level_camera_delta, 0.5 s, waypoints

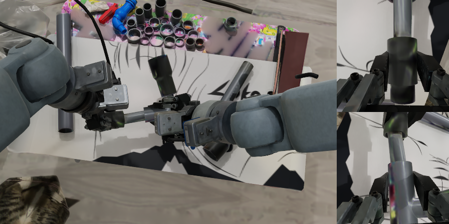R -33 966 335, -62 72 32, -11 -49 87, 33. L -113 970 324, 30 95 5, 16 1 -99, 31. Camera 1043, 0 94 33, 100 0 0

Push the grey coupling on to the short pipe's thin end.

R500500500500500500467 L505504501503500480469
